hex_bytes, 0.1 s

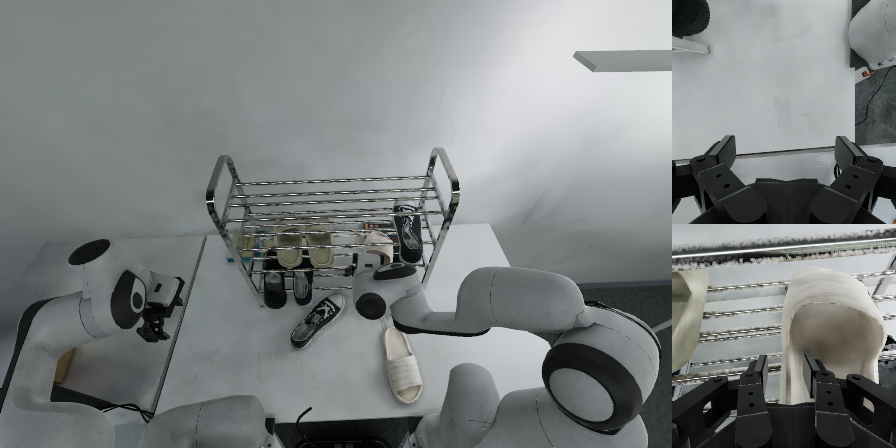R 81 868 547, 3 66 75, 100 3 -7, 32. L -458 767 321, 3 100 1, -5 1 -100, 85. Camera 1135, -1 76 65, 100 2 0

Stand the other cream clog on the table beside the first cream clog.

86680A85882C7977EBA1280080080080080080000B
